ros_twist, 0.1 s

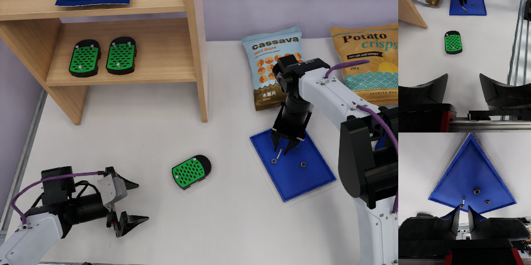R 363 -154 32, -11 4 -99, -41 -91 1, 21. L 206 206 59, 36 -85 -38, -92 -40 2, 83. Camera -14 -12 852, 46 9 -88, 4 -100 -8

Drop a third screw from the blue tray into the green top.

right_twist: {linear: {x: 0.019, y: -0.009, z: -0.015}, angular: {x: -0.01, y: 0.02, z: -0.06}}
right_gripper: {position: 0.022}
left_twist: {linear: {x: 0.000, y: 0.000, z: 0.000}, angular: {x: 0.00, y: 0.00, z: 0.00}}
left_gripper: {position: 0.083}
